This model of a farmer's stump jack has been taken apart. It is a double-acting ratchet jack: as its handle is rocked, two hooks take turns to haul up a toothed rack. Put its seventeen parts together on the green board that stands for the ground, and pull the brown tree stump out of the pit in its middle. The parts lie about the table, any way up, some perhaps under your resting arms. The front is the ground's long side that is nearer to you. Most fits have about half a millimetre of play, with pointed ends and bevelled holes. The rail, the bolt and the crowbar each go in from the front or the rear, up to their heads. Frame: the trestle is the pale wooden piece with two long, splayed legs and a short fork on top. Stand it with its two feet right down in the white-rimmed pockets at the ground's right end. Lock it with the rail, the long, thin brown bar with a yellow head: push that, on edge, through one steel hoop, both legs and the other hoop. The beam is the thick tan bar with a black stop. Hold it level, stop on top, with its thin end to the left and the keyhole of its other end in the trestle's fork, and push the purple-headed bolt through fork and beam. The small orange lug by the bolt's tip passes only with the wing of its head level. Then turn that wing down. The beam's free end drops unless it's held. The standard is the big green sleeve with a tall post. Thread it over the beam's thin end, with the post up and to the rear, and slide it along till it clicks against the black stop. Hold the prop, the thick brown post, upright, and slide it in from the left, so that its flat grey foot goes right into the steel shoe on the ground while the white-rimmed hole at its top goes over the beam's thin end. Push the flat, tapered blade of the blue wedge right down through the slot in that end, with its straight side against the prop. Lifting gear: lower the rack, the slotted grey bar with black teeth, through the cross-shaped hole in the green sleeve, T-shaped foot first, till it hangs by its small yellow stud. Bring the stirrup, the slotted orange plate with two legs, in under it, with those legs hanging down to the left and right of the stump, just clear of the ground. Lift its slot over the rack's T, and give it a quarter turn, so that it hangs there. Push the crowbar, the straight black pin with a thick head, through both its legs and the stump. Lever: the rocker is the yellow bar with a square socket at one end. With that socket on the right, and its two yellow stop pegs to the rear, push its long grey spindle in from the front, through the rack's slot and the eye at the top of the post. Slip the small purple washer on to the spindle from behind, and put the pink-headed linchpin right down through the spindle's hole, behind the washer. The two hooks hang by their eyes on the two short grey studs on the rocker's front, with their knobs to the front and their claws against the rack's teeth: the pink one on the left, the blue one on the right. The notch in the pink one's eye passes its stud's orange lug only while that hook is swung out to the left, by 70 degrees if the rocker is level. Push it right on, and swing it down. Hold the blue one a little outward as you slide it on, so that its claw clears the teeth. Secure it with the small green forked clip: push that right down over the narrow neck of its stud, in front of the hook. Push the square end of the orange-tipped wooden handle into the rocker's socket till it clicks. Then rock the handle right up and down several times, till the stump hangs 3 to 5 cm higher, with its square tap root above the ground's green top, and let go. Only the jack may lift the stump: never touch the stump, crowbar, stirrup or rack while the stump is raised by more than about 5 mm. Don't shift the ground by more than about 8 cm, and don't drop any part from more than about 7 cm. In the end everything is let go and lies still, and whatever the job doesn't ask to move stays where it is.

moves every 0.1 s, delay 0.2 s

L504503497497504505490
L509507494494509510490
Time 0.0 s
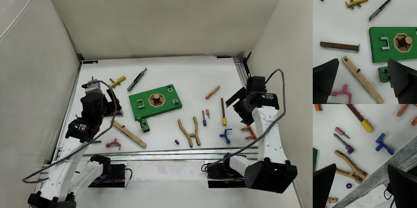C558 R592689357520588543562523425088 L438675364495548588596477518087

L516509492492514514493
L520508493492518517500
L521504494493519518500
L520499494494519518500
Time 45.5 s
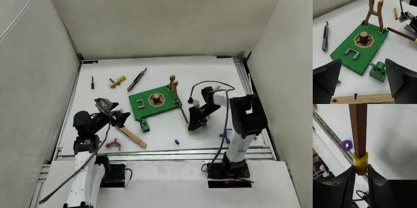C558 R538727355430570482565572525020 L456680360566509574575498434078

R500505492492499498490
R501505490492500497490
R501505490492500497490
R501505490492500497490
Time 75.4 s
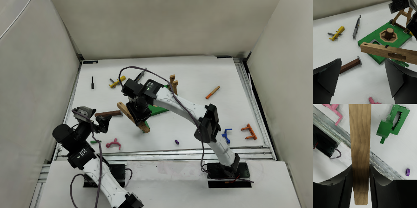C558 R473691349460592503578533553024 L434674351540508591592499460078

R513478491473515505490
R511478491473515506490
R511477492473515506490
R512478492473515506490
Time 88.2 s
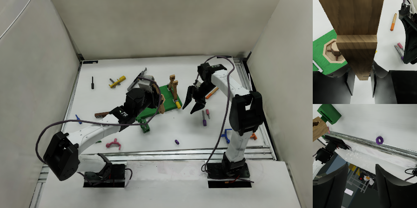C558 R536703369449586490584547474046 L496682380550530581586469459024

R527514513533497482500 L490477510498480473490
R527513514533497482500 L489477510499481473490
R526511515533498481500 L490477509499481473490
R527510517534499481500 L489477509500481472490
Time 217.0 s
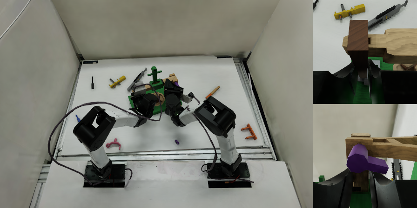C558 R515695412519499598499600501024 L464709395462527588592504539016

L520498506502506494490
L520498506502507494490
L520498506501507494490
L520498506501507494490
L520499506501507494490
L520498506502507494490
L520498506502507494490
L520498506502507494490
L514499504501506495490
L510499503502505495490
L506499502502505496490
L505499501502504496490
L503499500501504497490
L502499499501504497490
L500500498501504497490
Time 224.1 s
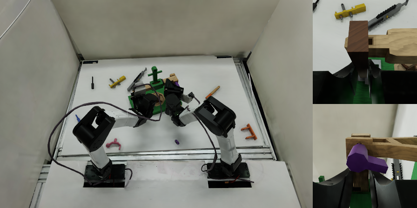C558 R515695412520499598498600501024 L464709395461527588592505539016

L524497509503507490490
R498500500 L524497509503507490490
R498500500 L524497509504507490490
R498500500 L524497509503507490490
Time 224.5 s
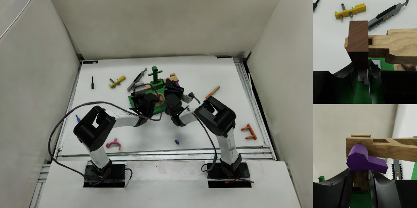C558 R515695412520499598498600501024 L464709395461527588592505539016

R498500500 L523497509503507491490
R498500500 L520498509503506492490
R498500500 L517499508502505492490
R498500499 L515500508502505493490
R498500500 L516500508502505493490
R498500500 L516500508502505493490
R498500499 L516500508502505493490
R498500499 L516500508502505493490
R498500500 L516500508502505493490
R498500500 L516500508502505493490
R498500499 L516500508502505493490
R498500500 L516500508502505493490
R498500500 L516500508502505493490
R498500500 L516500508502505493490
R498500500 L516500508502505493490
R498500499 L516500508502505493490
R498500500 L516500508502505493490
R498501499 L511500507501505494490
R497500499500500500490 L507500505501504494490
R497500499 L504500504501504495490
R497500499 L501500503500504495490
R497500498 L499500502500504495490
R496500498 L497501502500504495490
R496500499 L494501502500504494490
R496500499 L493501502500504494490
R497500499 L493501502500503495490
R497500499 L494501502500502496490
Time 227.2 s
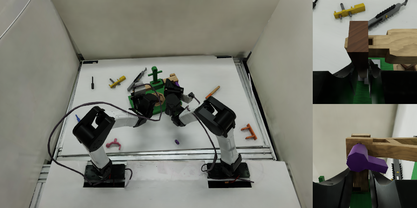C558 R515695412520500598498600501024 L464709395463528589593503537016

R498500499 L494501502500502497490
L494501502500502497490
L495501502500502497490
L495501502
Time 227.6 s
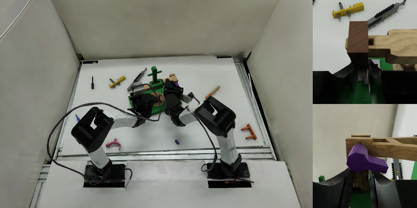C558 R515695412519500598499600501024 L464709395465528589593502536016

L496500501
L498501501
L498500501
hold
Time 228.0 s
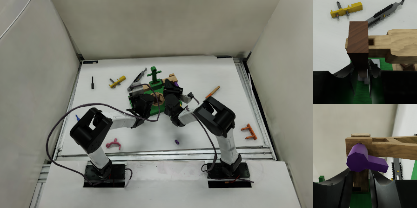C558 R514695412520500598499600501024 L463709395467529590594500534016

hold
hold
hold
hold
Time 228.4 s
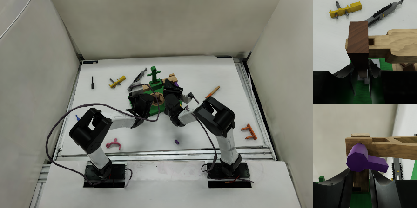C558 R514695412520500598499600501024 L463709395468530590594500534016

hold
L502500502500499499490
L506500504499500498490
L509499504
L512499504500501497490
L514499504
L515499504501501497490
L516499505501501497490
L516499506501500497490
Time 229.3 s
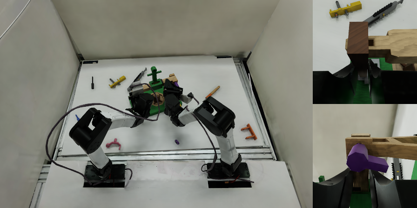C558 R514695412520500598498600501024 L463709395468531590594500534016

L517499507501500497490
L517499507502500496490
L518499507502501495490
L519499508503501495490
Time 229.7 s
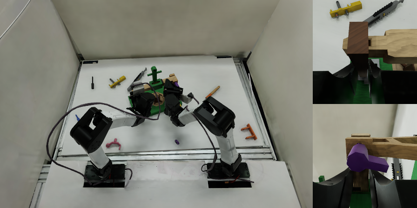C558 R514695412521500598498600501024 L464709395466531589594502535016

L521498507503502495490
L523498507503502494490
L522498508503503494490
L522497509503503494490
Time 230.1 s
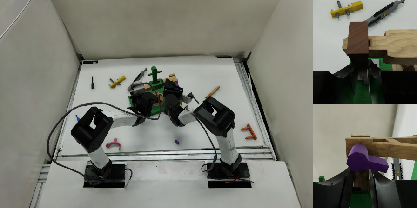C558 R515695412521500598498600501024 L464709395465531589593502536016

L521497509503503494490
L521498509502503494490
L519498508502503495490
L517499508502502496490
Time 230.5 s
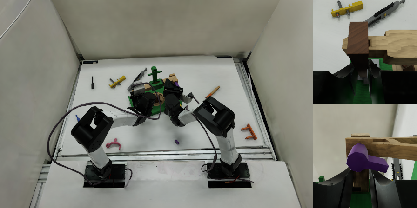C558 R515695412521500598498600501024 L464709395465531588593503536016

L517499508502502495490
L517499508502502495490
L517499508502502495490
L517499508502503495490
L517499508502503495490
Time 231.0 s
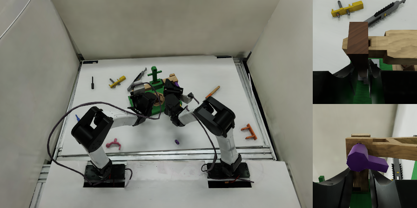C558 R515695412521500598498600501024 L464709395465531588593503536016

L517499508502503495490
L517499508502503495490
L517499508502503495490
L517499508502503495490
L517499508502503495490
L517499508502503495490
L517499508502503495490
L517499508502503495490
L520498507504503492490
L522497506505504488490
L522497506506504487490
L522497507506504487490
L522497507506504487490
L524497507506504487490
L524497507505504487490
L524497507505504487490
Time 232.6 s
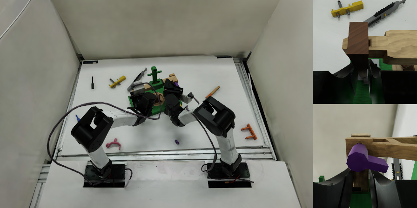C558 R514695412520499598498600501024 L464709395465531588593502537016

L525497507505505488490
L525497507505505488490
L524497507505504489490
L523498507504504490490
L523498507504504491490
L523498507504504492490
L523498507504504492490
L523498507504504492490
L523498507504504492490
L523498507504504492490
L523498507504504492490
L523498507504504492490
L523498507504504492490
L523498507504504492490
L523498507504504492490
L523498507504504492490
L523498507504504492490
L523498507504504492490
L523498507504504492490
L500500500500500500490
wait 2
L503500499
R500500500500500500523 L504500500500501499523
R500500500500500500523 L504500500500501499523
R501499500500501501522 L504500500500501499522
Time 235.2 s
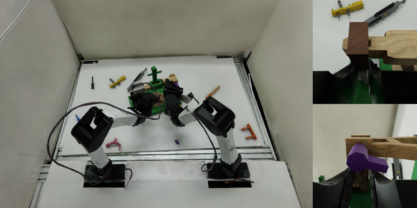C558 R514695412520499598498600501024 L464709395465531588593502537016

R510503501499505498500 L502494503503499499500
R516506496498508496500 L501491504505497499500
R516506489498508496500 L500491504505497499500
R516508481497507495500 L498492503504496499500
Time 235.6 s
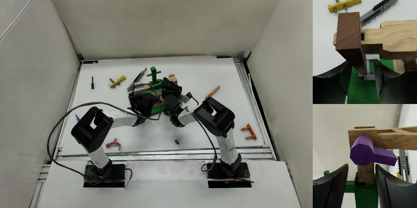C558 R511693411514497599493600504046 L464712394467534588594504533038

R517506476497508494500 L496494501503495500500
R515501469497504491500 L499494494502496500500
R514499464496500487500 L503493487502497499500
R521494470495497481500 L506492480
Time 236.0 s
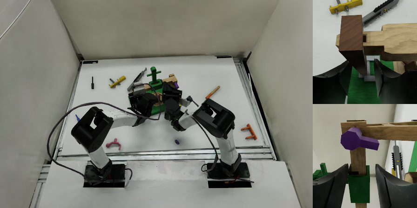C558 R511696404512499599495600501046 L464711394466533588593503535038

R527489480495495476500 L505490476501497500500
R529490491495493472500 L508489473498501500500
R527497495495490468500 L512490471495505501500
R527508499494489466500 L507493479490510501500
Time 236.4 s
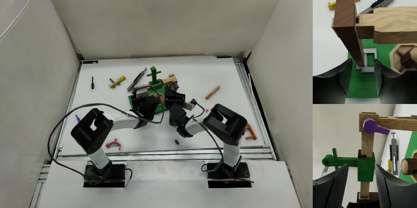C558 R514689394502498600505600501046 L468710388467534588594504533038

R525515498493488464500 L500495488486512500500
R523515497494487464500 L495497495482516498500
R522514497495486465500 L494498498481519498500
R522514497496485466500 L497498498481523498500
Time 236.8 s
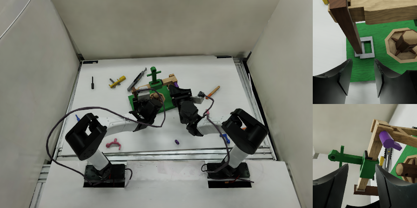C558 R520685393489500599527596503046 L470709383476543587597506524038

R522517498497485466500 L502498497482527497500
R521518497497484467500 L503498497484529497500
R521519497498484467500 L504497497486530496500
R521517497500483469500 L505495497489532494500
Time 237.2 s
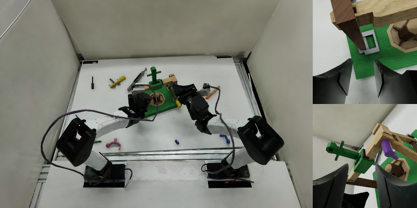C558 R524681393473502596547587512046 L467710384493558581600505505038

R521515497501482470500 L506495497491533493500
R520512498503482471500 L506494497494534492500
R520508498505481473500 L506494496496535492500
R518502500507481475500 L506495495499535491500
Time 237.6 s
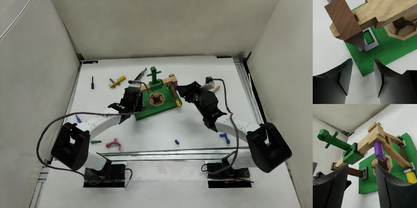C558 R529683393457508590563575523046 L465710385515566574598499481038

R519497501510480476500 L506495495501535490500
R519495502511480477500 L506495495504535489500
R519495501513480478500 L507492497507535488500
R519495501514480480500 L508492499510534488500
